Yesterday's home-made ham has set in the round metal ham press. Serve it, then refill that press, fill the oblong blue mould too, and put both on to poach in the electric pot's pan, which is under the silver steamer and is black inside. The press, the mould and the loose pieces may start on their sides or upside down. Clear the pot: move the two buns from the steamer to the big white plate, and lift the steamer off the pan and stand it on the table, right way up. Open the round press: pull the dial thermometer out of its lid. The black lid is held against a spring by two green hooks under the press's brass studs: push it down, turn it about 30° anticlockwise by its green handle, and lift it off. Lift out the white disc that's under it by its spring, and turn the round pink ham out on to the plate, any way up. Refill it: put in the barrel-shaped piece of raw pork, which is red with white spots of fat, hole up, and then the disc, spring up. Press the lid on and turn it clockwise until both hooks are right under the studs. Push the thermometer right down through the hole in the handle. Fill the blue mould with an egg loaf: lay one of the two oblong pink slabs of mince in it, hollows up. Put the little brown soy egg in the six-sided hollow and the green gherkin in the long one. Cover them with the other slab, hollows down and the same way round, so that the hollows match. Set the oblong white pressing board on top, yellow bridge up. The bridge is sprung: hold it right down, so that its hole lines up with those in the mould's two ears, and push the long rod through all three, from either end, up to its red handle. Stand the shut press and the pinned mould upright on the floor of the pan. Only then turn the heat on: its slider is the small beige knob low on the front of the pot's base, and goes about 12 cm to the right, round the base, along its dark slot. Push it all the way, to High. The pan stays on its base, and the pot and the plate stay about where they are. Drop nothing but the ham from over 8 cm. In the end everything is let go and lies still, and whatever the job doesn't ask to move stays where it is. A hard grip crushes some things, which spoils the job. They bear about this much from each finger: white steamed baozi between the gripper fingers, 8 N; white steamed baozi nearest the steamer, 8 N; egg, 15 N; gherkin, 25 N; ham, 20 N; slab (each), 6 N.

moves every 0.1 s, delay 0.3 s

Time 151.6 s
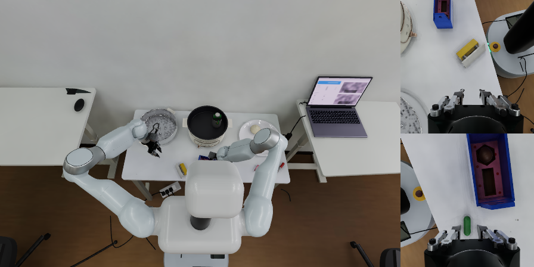C559 R530863383499600502536499593033e577710365 L434816397524597493474500403029e372705332

hold
hold
hold
R500500500500500500506
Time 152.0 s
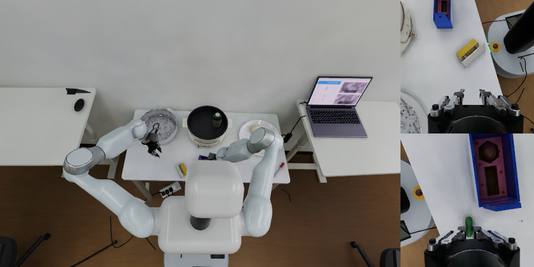C559 R530864383500600501536499593014e574709366 L434816397524597493474500403029e372705332

R500492500
R500484500
R500468499
R499456499
R498443503501498501500e500447484
R498435504501496501500e496439479
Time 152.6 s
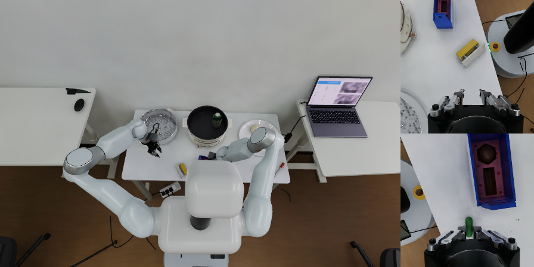C559 R531858382500600500536500593014e574703364 L434816397524597493474500403029e372705332

R488439517501495499500
R477447528502495499500
R463476540502495500500
R458501545502495500500e456512516
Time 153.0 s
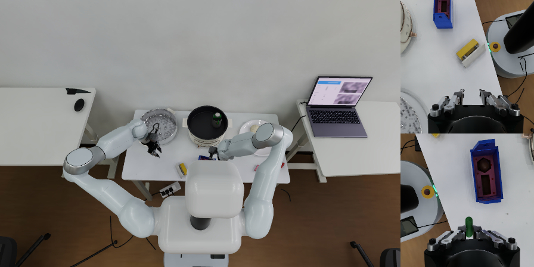C559 R529838383499600499534501594014e573689360 L434816397524597493474500403029e372705332

R470531528501495499500e464531521
R485550510499495499500
R495544497498497500500
R499528495
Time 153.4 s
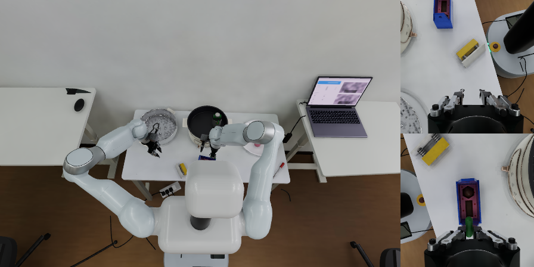C559 R517831398499600502528498596014e563685361 L434816397524597493474500403029e372705332

R500513497
R500506498
R500502499
hold
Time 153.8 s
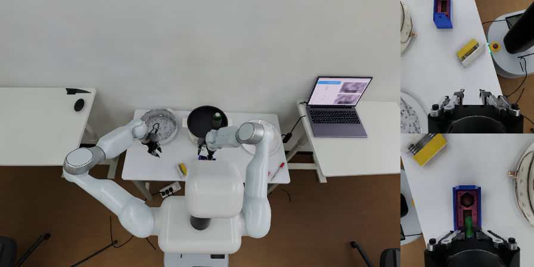C559 R514844399499600501525499597014e558696366 L434816397524597493474500403029e372705332

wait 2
R501508500
R501514500500499500500
R502513499
R501508498
R500510500
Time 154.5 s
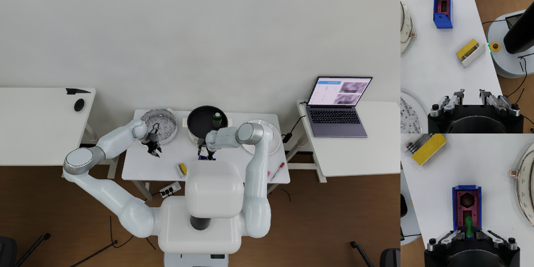C559 R514846400499600501524499597014e558697367 L434816397524597493474500403029e372705332

R500515500e504517504
R501520499e505522505
R500522498
R501514498
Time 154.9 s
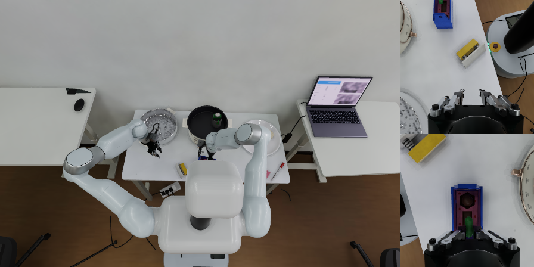C559 R514851400500600502523498597014e558702368 L434816397524597493474500403029e372705332

R500505498
hold
hold
R500500500500500500514
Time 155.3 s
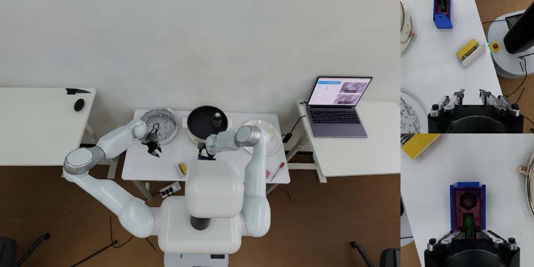C559 R514857399499600501524499597014e558707369 L434816397524597493474500403029e372705332

R500500500500500500506
hold
hold
hold
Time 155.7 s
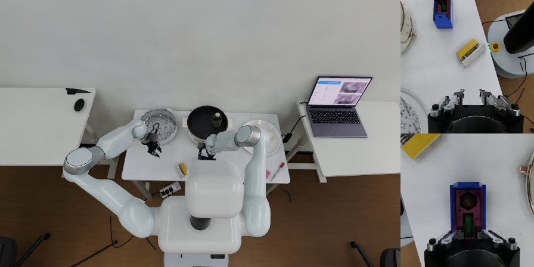C559 R515857399499600501524499597022e558707369 L434816397524597493474500403029e372705332

hold
R500492500
R500483500
R502467500
R505457500
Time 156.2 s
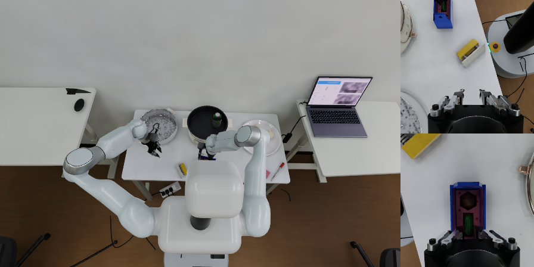C559 R514856399499600501523499597020e559705369 L434816397524597493474500403029e372705332

R530462498500504500540
R553471495500507500540
R569484492500509500537
R570490491500509500518
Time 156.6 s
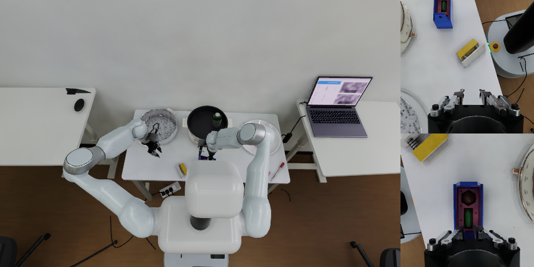C559 R517845399500600501524499597025e562698366 L434816397524597493474500403029e372705332

R570495489500510500508
R569496490500510501500
R569497490500509501500e531488479
R569498489500509500500e528490479
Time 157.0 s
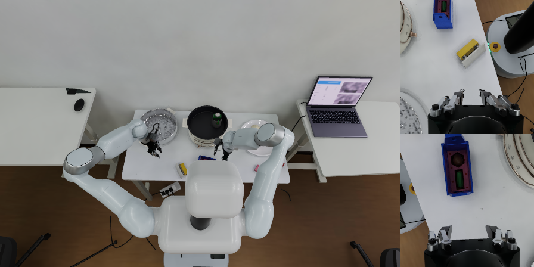C559 R542839396500600501534499594066e578689359 L434816397524597493474500403029e372705332

R570498489499509499500
R568499489499510500500
R570502492501510500500
R569505492501509501500
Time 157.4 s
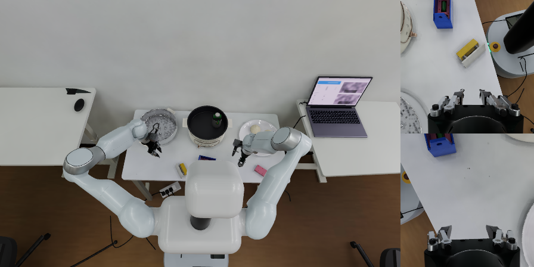C559 R572839391500600500545500589068e593686349 L434816397524597493474500403029e372705332

R562513491500509501500
R556519492500509500500e533524482
R531522492499505500500e526525488
R510521494500503501500
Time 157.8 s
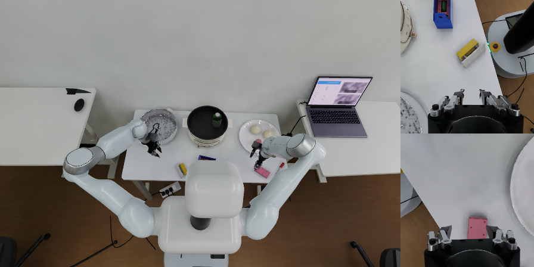C559 R596840388500600501554499584068e603688343 L434816397524597493474500403029e372705332

R499512497
R500504498
hold
hold
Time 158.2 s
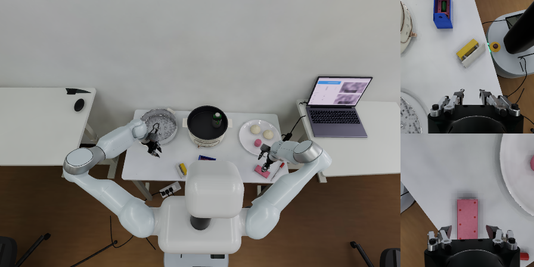C559 R607848386500600501559499581068e610695339 L434816397524597493474500403029e372705332

hold
R499508500
R499517500
R500526498
R500531497
R499527497
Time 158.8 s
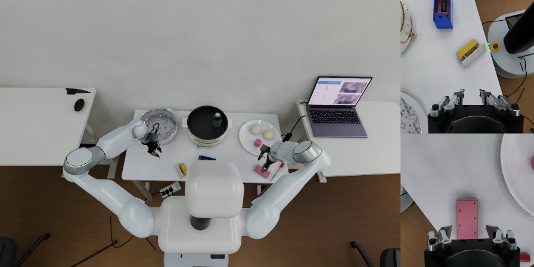C559 R607850387500600502559499581068e610697340 L434816397524597493474500403029e372705332

R499521496
R499511499499500500479
R500505499499500500479e503506499
R499501500500500500485e503503497
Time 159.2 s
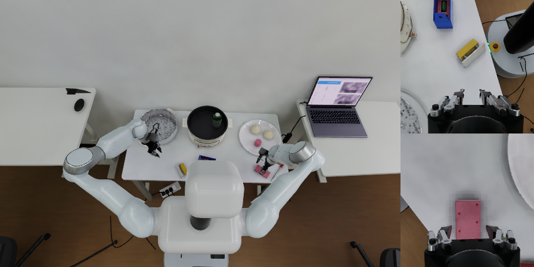C559 R607861386500600502559499581068e610705343 L434816397524597493474500403029e372705332

hold
R500501498
hold
hold
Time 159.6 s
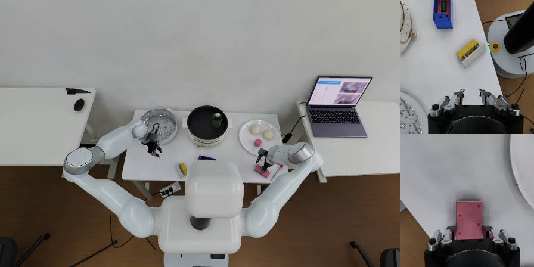C559 R607862387500600502559499581049e610707344 L434816397524597493474500403029e372705332

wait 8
R500491498 L509501498500498495500
R500483499 L518503496500497489500
R495466504501498502500 L531507492499495481500
R489454507502495503500 L542509489499494475500
R467453509504486507500 L544510488498493474500
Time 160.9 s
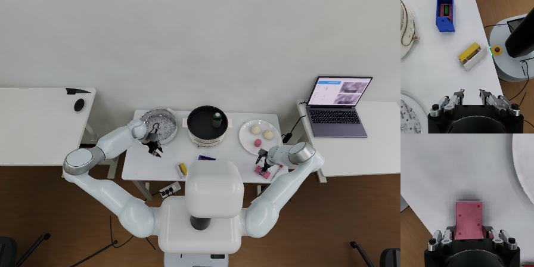C559 R607860384500600500559500581049e611703342 L437816396532595494476502403029e371707331

R447457510507478512500e508475479 L544511487498493473500
R438460508507475515500e508482479 L544511488498493473500e495536494
R438460508506475515500 L542512487498493474500e498538497
R439460508506474514500 L545511488498492473500
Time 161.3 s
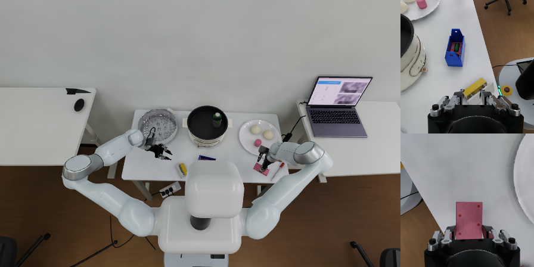C559 R598846385492600502546501589049e612694337 L454818393562578497486508401029e368715328

R438460508507474514500 L545512487497493473500
R439461507507474514500e502496495 L544513486498494473500
R439462506506474514500e501501499 L544514487498493474500e516557505
R442464507506477513500 L541514487497493476500e518562499
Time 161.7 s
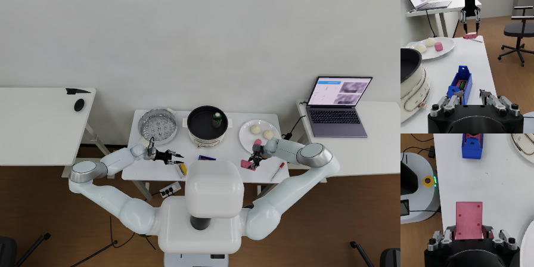C559 R570829386467594503506499600049e613689332 L476821388591542505502508400029e369733328

R448469506506478512500 L538511490498493476500
R464478505504484508500 L526509493499496484500
R478487504502490504500 L515508496498497490500
R490493503501495502500 L504501503500497495500e505524483
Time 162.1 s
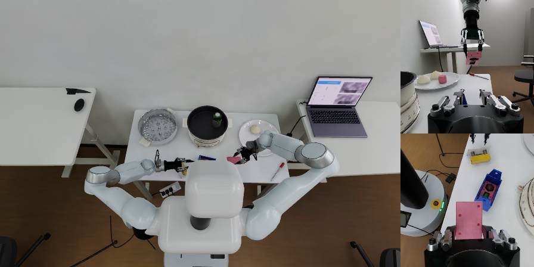C559 R549816387451587496475490596049e613688332 L492825384599510512512504401029e375751330

R497497503e502503500 Le501510491
R500499502e503503498
R500498503
R500498502
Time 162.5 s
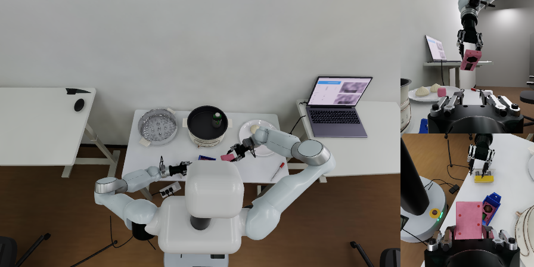C559 R541811387447584492464486592049e610688335 L498827382599497516516501401029e379768323

R500498503
R500499502
hold
hold
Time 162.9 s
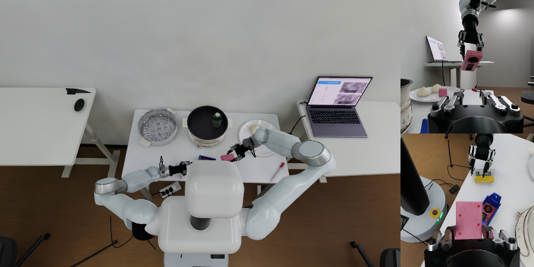C559 R541811387446584492464486592049e611689335 L498827382599497516516501401029e379768323

hold
R495504503500504497500 L493501498
R489509505499507493500 L485501497
R475516505498512489500 L470500497499499501500
R468522507497516485500 L460498498499498502500e484495472
R463525503496515484500 L450493500497495505500e475484463
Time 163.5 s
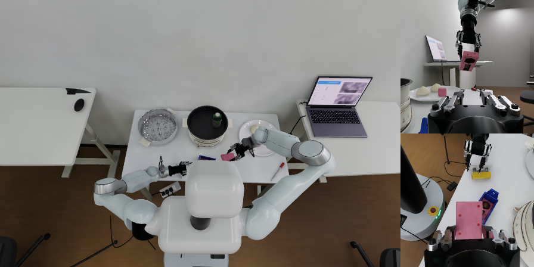C559 R541813389449586495468487594049e609688336 L496827382599497515515501401029e378767321

R463526504496516483500 L445487503495492507500
R462527504496516483500e449511538 L442483503495492509500
R462528505496516483500e443516537 L444483503494492509500
R464526506496515485500 L445482503495492508500e481464467
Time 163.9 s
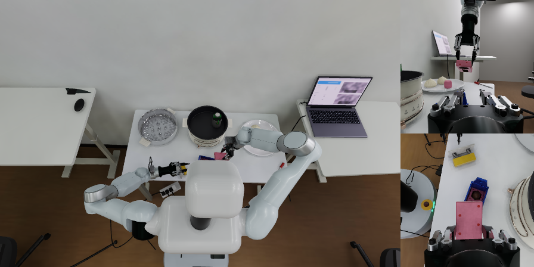C559 R528822396472596503497496600049e593687349 L474825382597506522522498402029e369760309

R466525505497513486500 L445483503495493508500e485466468
R477521503498507491500e449510518 L448485502495493508500
R485518499499502496500e462503510 L452486503495493508500
R499509501500500497500 L468490501497496505500
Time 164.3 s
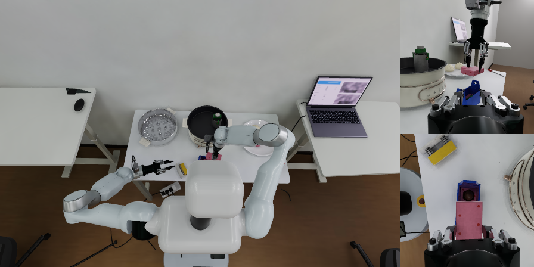C559 R516832400496600502522499598049e574691361 L450819383592521532534493406029e360744298

R500503500 L480492501499498503500
L492497501
Re494496500 L498498501
Re494496500 L502499501
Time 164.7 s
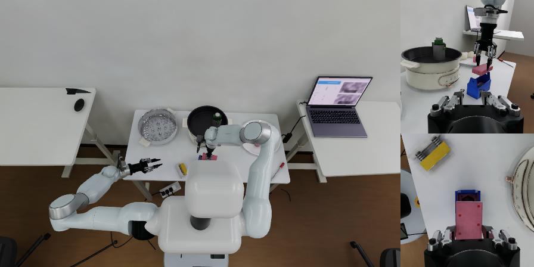C559 R512836400499600501523500597049e563693365 L436815384588531536540492409029e357734291

hold
hold
hold
hold
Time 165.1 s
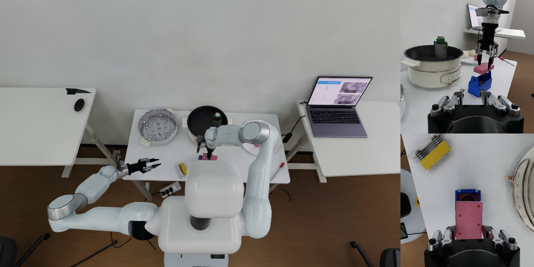C559 R512836400499600501523500597049e561693365 L434815384587532537541492409029e357732290

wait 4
R493503502500500498500
R487505505500499496500
R488507502
R494508498
R499514498
R500519499e493512504
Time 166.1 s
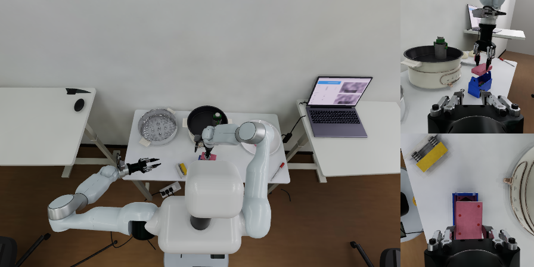C559 R509837402502600501522498598049e558694366 L434815384588531537541492409029e357732291

R500521498e493514505
R501521498
R500521498
R501522498
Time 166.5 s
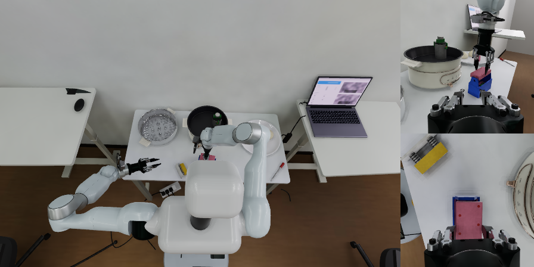C559 R509842401502600501522499597049e555697367 L434815384588531537541492409029e357732291

R500514498
R501507498
R501502500
hold
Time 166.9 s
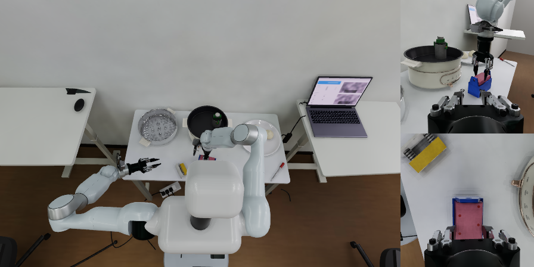C559 R509849401502600500522499597049e554702368 L434815384588531537541492409029e357732291

hold
R501501500500500500508
R500501500500500500508
R500500500500500500506
hold
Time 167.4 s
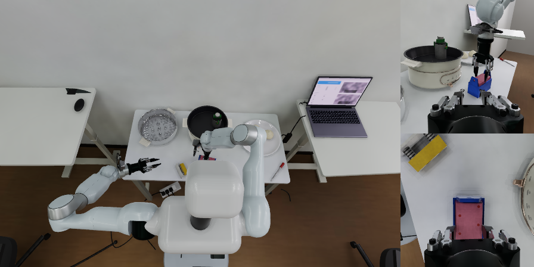C559 R509850401502600501522499597050e554703369 L434815384588531537541492409029e357732291

hold
hold
R500492500
R500484500
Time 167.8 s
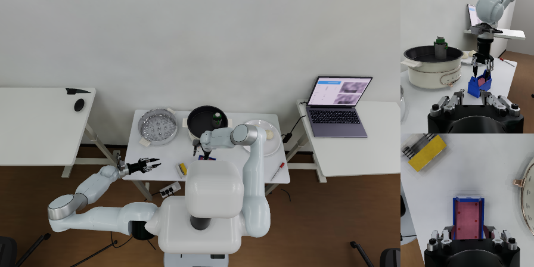C559 R509850401502600501522499597056e554702368 L434815384588531537541492409029e357732291

R497469499500496500500
R494459499501493501500
R487470498504483501468
R482486495506473502468
R480497488505470501477e499495498
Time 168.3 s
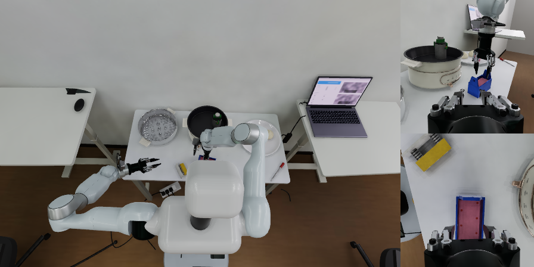C559 R508842400502600500519499598056e554698367 L434815384588531537541492409029e357732291

R483500488505471500493e504501500
R479501487505472502500
R480503485504471502500
R481501488505470501500e504505502
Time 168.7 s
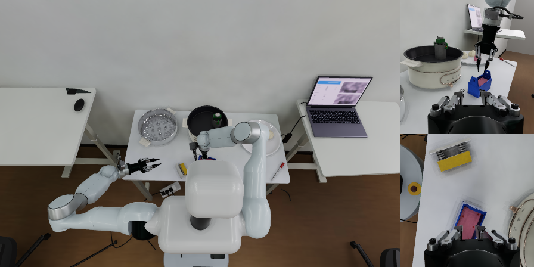C559 R502837399499600510481490598025e553691365 L434815384588531537541492409029e357732291

R482501491506471500500e510509503
R480503486504473502500
R481503485504472501500
R482502488505471500500e503507502
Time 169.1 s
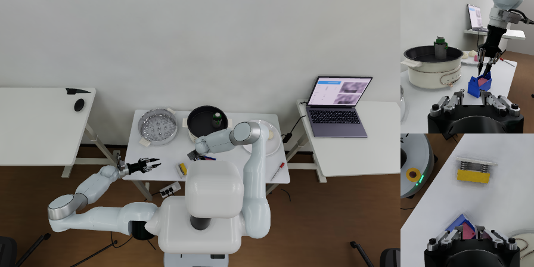C559 R495838396491598516441482579024e552692365 L434815384588531537541492409029e357732291

R481501490506470501500e509511504
R479503488504472503500
R482503488505472501500
R482502489506471500500e503510503
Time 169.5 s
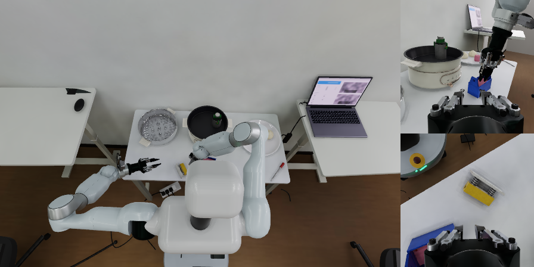C559 R487838392483597518414476545024e552694366 L434815384588531537541492409029e357732291

R481502489506471501500e510515504
R480503488504473502500
R482503489504472501500
R481504493505473501500e504516504
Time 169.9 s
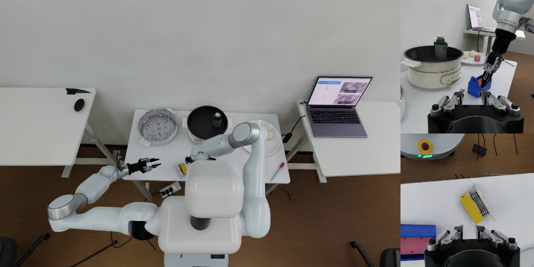C559 R479839388473595517404473502024e552696367 L434815384588531537541492409029e357732291

R482505496506475501500e510523506
R486511497502488502500
R491515500500497501500
R495510500e506520503
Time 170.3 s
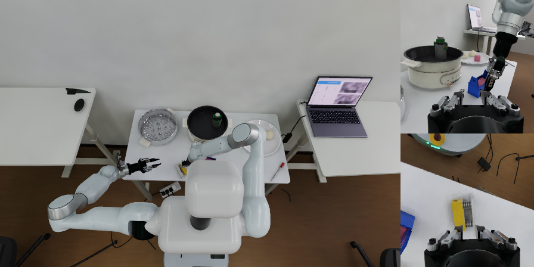C559 R471841385465593510414473456024e553702368 L434815384588531537541492409029e357732291

R498504498e509514502
hold
hold
hold
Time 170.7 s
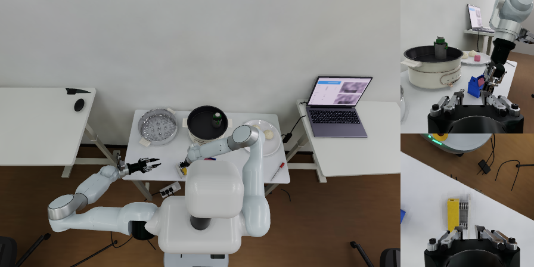C559 R469845385464593509416472453024e554708370 L434815384588531537541492409029e357732291

hold
R497508501
R495516502
R491526501500501500500e503539503
R488532501500502500500e505550503
R489528497498503501500
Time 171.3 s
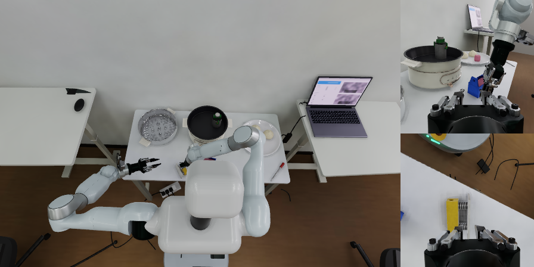C559 R468846385464593509416472454024e555712370 L434815384588531537541492409029e357732291

R493520497
R495509499500500500476e509524498
R497503500500499500476e515524497
R499501499498501501486
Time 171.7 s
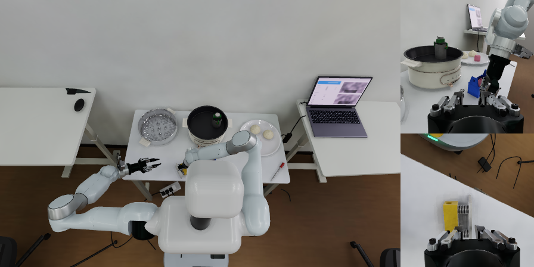C559 R465857386465593510415472456024e556725371 L434815384588531537541492409029e357732291

hold
hold
hold
hold
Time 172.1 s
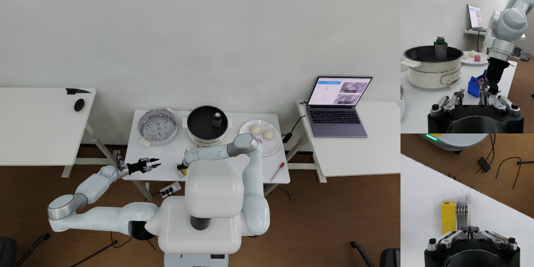C559 R463858386464593509415472455005e558731370 L434815384588531537541492409029e357732291

hold
R501493500
R501484500
R500470501498504503496e525499497
R498459503495507507496e536501494
R501469504489515513496
R505481506485520515496
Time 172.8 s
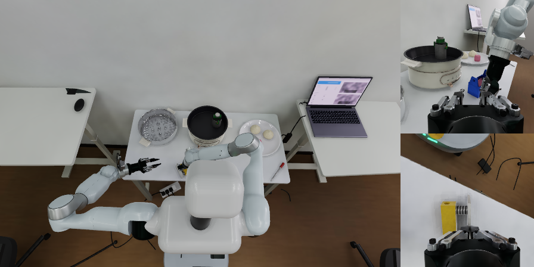C559 R464855386465593509414472457005e561730370 L434815384588531537541492409029e357732291

R509490506483521516496
R508492507484522516496e541526481
R509495508484522515496e539528479
R508495506483522516496
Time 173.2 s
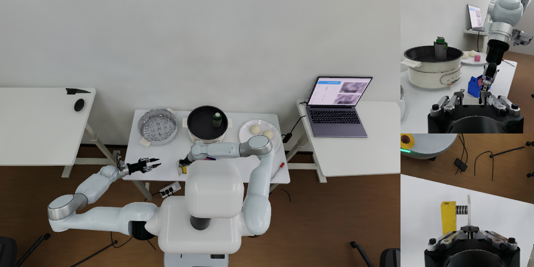C559 R464844386450587503414451482005e576734366 L434815384588531537541492409029e357732291

R509496507483522516496
R510498508484522516496
R509499508484522516496
R510500507483521516496
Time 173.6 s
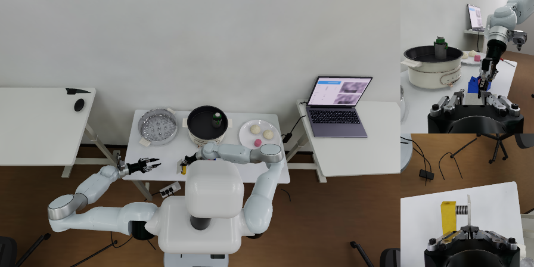C559 R466841388430571502431432526005e591745357 L434815384588531537541492409029e357732291

R510501506483521515496
R509502506484521515496
R507503505484521516496
R508505504483521516496e512528472
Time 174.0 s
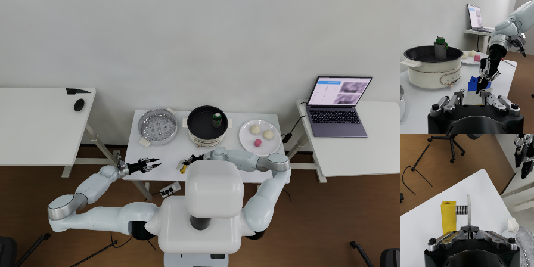C559 R468841390418557509457429556005e599753349 L434815384588531537541492409029e357732291

R507506503483521515496e509529471
R506506503483521515496
R505507502483521516496
R505507502484521516496
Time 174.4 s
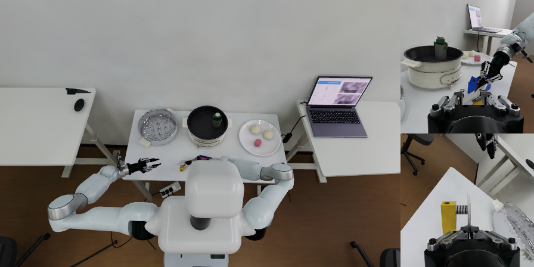C559 R470841393412541524493440579005e603763339 L434815384588531537541492409029e357732291

R505510501484521516496
R504511501483520516496
R501518499488513511496
R498522499495507506496
